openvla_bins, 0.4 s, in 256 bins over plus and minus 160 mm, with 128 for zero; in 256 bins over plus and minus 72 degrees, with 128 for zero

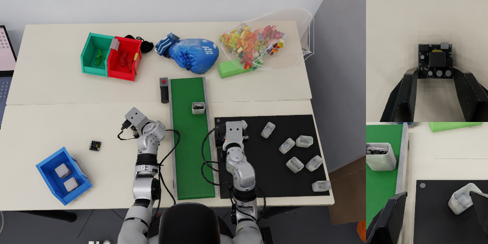R 153 20 975, -1 -60 80, 100 -4 -2, 67. L -159 27 1062, -43 -4 90, 66 -69 29, 35. Camera 1008, -1 -39 -92

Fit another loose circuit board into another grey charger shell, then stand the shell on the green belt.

202 180 115 131 127 129 210 131 122 105 128 128 128 70
